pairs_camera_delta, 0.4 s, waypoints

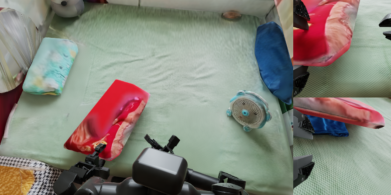R 16 260 1252, -39 -32 87, 64 59 50, 33. L -247 325 1168, 32 -17 93, -9 97 21, 67. Camera 1344, 2 -44 -90

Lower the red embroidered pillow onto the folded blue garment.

R: position x=+56 y=+20 z=-38 rotation rx=-0.6 ry=-0.5 rz=+0.1 grip=+2 | L: position x=+14 y=+48 z=+57 rotation rx=+7.4 ry=-6.3 rz=+2.3 grip=-34
